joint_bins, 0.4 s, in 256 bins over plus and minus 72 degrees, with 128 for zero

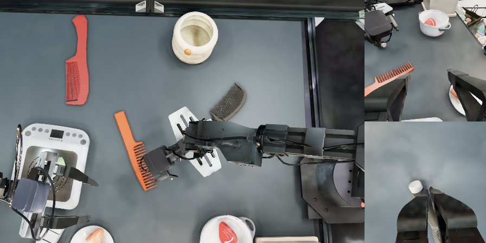R joints -11 14 23 -3 52 -40, 82 -102 27, 1 2 -100, 86 50 2, 0. L joints -2 -21 66 23 -21 -18, -37 113 144, -17 -90 -39, -98 16 6, 54. Camera 4 -2 854, 16 -9 -98, -1 -100 9

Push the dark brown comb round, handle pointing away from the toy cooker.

132 117 146 128 121 132 0 128 128 128 128 128 128 255
